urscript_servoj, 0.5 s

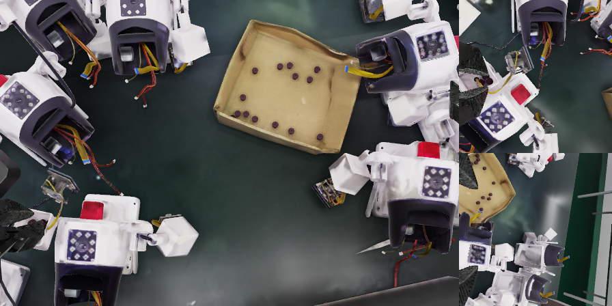R joints 19 -9 -26 -154 18 72 58, 378 -329 356, 78 22 -58, 28 -96 1, 95. L joints -38 97 -59 -137 63 53 -11, 278 330 239, 16 -21 -96, -79 -62 0, 17. Camera 169 44 996, 21 -4 -98, -16 -99 0
servoj([0.3285, -0.1504, -0.4587, -2.6943, 0.3067, 1.2626, 1.0156]) # right
rq_move(0) # right
servoj([-0.6668, 1.6982, -1.0328, -2.3909, 1.1068, 0.9174, -0.1899]) # left
rq_move(210) # left

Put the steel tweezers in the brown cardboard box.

servoj([-0.6544, 1.6997, -1.0684, -2.5097, 1.0936, 0.8142, -0.1386]) # left
rq_move(207) # left
